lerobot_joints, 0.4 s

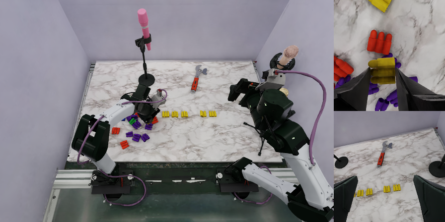R joints 33 45 73 -38 35 17, 242 -251 403, 99 -4 -15, -7 -98 -18, 87. L joints -26 94 61 -33 16 26, 299 131 68, 25 -41 -88, -83 -56 3, 36. Camera -174 46 947, 51 -1 -86, -1 -100 0
{"right_j1.pos": 33.4, "right_j2.pos": 45.4, "right_j3.pos": 72.6, "right_j4.pos": -38.3, "right_j5.pos": 35.1, "right_j6.pos": 17.4, "right_grip.pos": 100, "left_j1.pos": -25.6, "left_j2.pos": 93.6, "left_j3.pos": 60.8, "left_j4.pos": -32.9, "left_j5.pos": 15.8, "left_j6.pos": 26.3, "left_grip.pos": 41}

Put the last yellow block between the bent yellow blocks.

{"right_j1.pos": 33.4, "right_j2.pos": 45.4, "right_j3.pos": 72.6, "right_j4.pos": -38.3, "right_j5.pos": 35.1, "right_j6.pos": 17.4, "right_grip.pos": 100, "left_j1.pos": -32.5, "left_j2.pos": 102.5, "left_j3.pos": 72.4, "left_j4.pos": -34.9, "left_j5.pos": 16.2, "left_j6.pos": 27.6, "left_grip.pos": 24}
